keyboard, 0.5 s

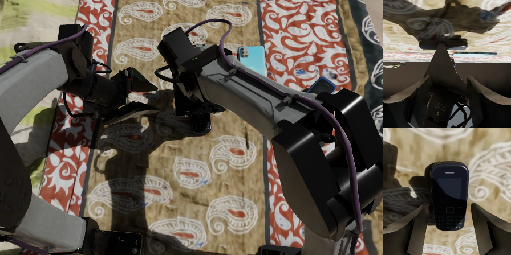R -3 620 280, -1 94 33, 100 -2 8, 60. L -115 561 280, 59 81 6, -10 0 100, 52. Camera 646, -4 94 35, 100 4 0

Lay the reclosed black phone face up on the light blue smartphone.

R> f5
